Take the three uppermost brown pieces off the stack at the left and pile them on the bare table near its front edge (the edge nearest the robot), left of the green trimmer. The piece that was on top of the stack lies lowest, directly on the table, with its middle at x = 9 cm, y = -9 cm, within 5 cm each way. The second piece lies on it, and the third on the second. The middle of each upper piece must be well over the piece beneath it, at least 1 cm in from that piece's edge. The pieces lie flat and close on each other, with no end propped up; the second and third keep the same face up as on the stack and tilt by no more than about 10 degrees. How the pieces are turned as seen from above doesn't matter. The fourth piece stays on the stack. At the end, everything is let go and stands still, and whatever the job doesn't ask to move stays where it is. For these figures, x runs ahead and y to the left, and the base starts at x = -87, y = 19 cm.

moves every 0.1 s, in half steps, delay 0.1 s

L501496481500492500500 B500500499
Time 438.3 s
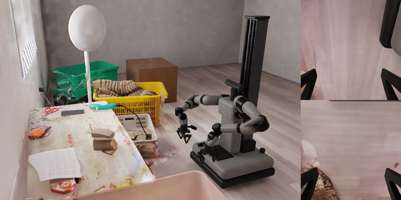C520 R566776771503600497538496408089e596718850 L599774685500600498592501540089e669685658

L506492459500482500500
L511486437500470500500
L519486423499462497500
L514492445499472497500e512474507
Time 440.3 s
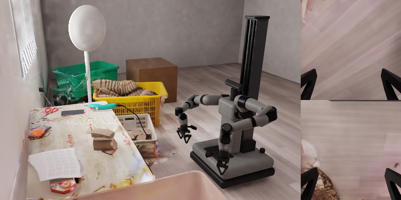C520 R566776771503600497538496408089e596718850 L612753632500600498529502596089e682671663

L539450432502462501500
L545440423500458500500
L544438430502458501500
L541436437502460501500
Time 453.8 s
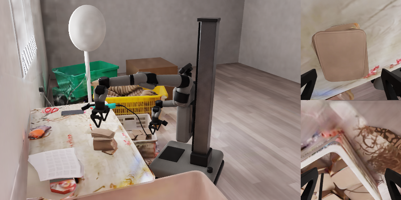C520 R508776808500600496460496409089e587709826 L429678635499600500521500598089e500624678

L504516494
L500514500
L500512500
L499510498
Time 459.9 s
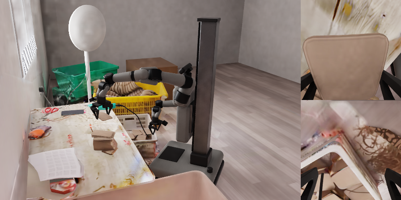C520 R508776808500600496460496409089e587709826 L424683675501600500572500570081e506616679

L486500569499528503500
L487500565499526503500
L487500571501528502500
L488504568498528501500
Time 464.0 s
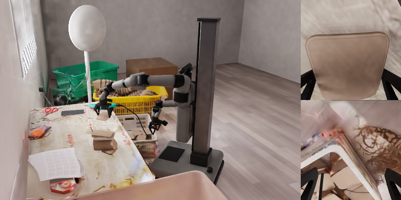C520 R508776808500600496460496409089e587709826 L414713744500600500595500468089e489631703

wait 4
L500484500
L501472502
L501452497500492500500
L501438493500482500500
L503426472500470500500
L509420455502464499500
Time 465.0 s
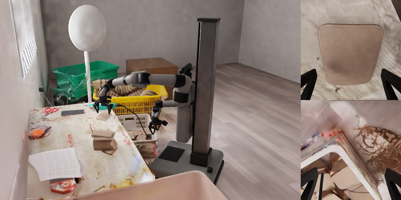C520 R508776808500600496460496409089e587709826 L414704742499600499597501476089e491628703

L510428432502462499500
L511440419500462500500
L513458420499464498500
L514468428499468498500
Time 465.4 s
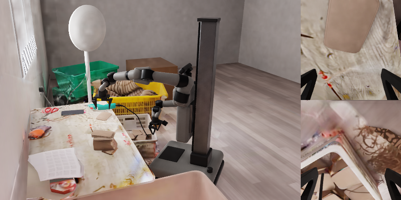C520 R508776808500600496459496409089e587709826 L415691730499600500600501502089e496621697

L513476444502476499500
L512478442502476499500
L512480433500472500500
L510482439500474500500
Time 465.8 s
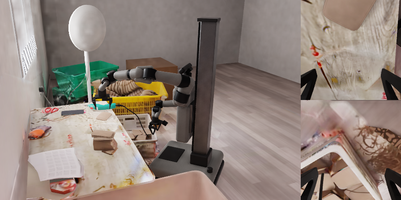C520 R508776808500600496459496409089e587709826 L417687717499600500598501521089e499618692

L510482439500474500500
L513484435500472500500
L511486441502474499500e510496467
L510486437502474499500e510498467
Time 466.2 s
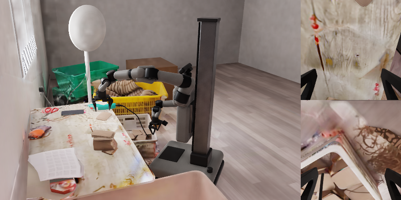C520 R508776808500600496459496409089e587709826 L419685705499600499592501539089e502616687

L512488432502472499500
L513492440501474497500
L512490438500474500500
L512488433500472500500
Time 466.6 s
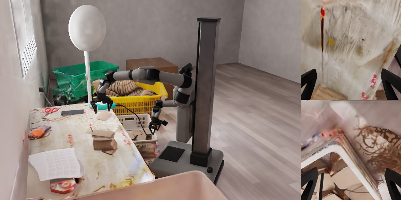C520 R508776808500600496459496409089e587709826 L421683692499600499584501555089e504616682

L511488441502474499500
L511490434502472499500
L514492433502472499500
L513494440502474499500
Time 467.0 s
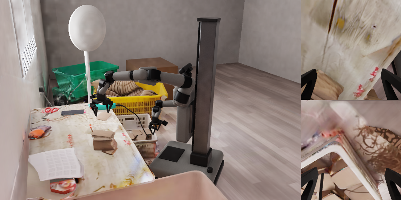C520 R508776808500600496459496409089e587709826 L423681680499600499572502569089e505617679

L511494436502472499500
L512494432502472499500
L515498439501474497500
L516500436501472497500
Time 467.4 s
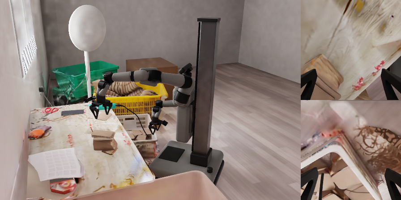C520 R508776808500600496459496409089e587709826 L424680667499600499558502581089e506617676

L512500433502472499500
L511500441502476499500
L514500437502474499500
L514500433502470499500
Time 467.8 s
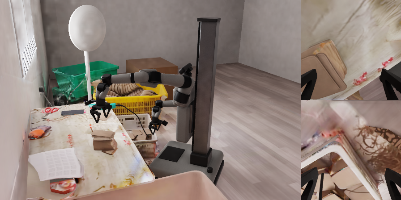C520 R508776808500600496459496409089e587709826 L426680655499600499543501590089e505619675

L513502440502474499500
L513506444501478497500
L509506455502480499500
L508504459500482500500
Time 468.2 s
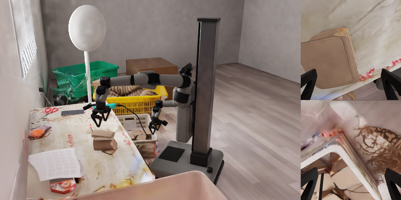C520 R508776808500600496459496409089e587709826 L429681642500600499526501597089e503621674

L506504469502486499500
L505502476502490499500
L502506484502494499500
L501508493502496499500
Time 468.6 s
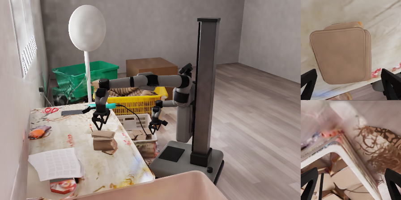C520 R508776808500600496460496409089e587709826 L430682635500600499517501599089e501624674

L502508490500496500500
L501504493500496500500
L501504493503496501500
L501504493503496501500
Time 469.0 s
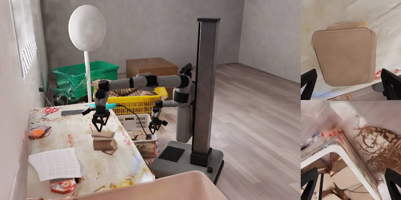C520 R508776808500600496460496409089e587709826 L430683633500600498515502599089e500625674

L501504493502496499500
L502504490500494500500
hold
hold
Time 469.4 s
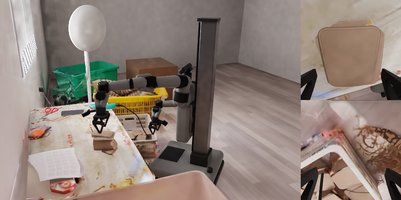C520 R508776808500600496460496409089e587709826 L431684631500600499511501599089e499626674

hold
hold
hold
hold
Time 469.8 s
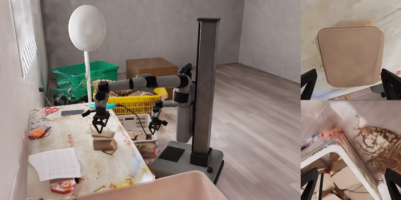C520 R508776808500600496460496409089e587709826 L430684631500600499511501599089e499626674

L499506503
L498514505
L498514505
L501512502
L501510497
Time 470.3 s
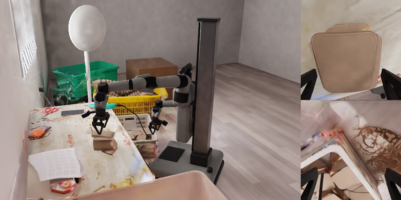C520 R508776808500600496460496409089e587709826 L430687632500600499512501599089e499626674

L502508499
L502508499
L500508500
L502510499
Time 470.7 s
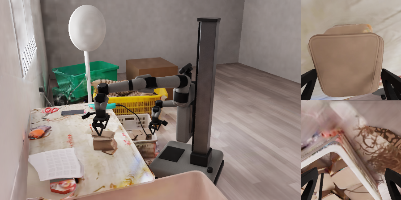C520 R508776808500600496460496409089e587709826 L430689632500600499511501599089e499627673

L502508499
L502506499
L502506499
L502504499
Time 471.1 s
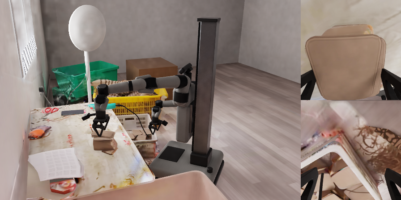C520 R508776808500600496460496409089e587709826 L430691632500600499511501599089e499627673

hold
hold
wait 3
L500498500500500500495
L500498500500500500495
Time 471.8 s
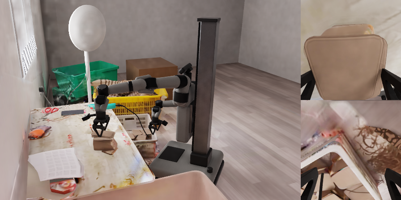C520 R508776808500600496460496409089e587709826 L430691632500600499511501599088e499627672

L500498500500500500492
L500498500500500500492
L500498500500500500492
L500498500500500500492
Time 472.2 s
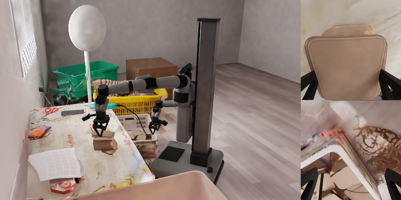C520 R508776808500600496460496409089e587709826 L430691632500600499511501599081e499627672

L500498500500500500495
L500498500500500500506
L500490500
L500480500
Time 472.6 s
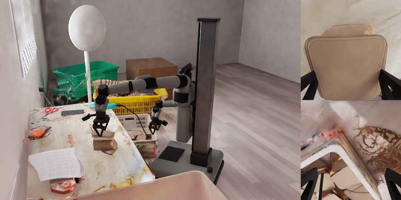C520 R508776808500600496460496409089e587709826 L430691632500600499511501599081e499627673

L498462501
L499446498
L496462502
L497484503
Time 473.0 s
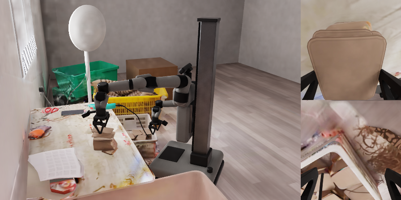C520 R508776808500600496460496409089e587709826 L430685632500600500511500599081e499626674

L498496501
hold
hold
hold
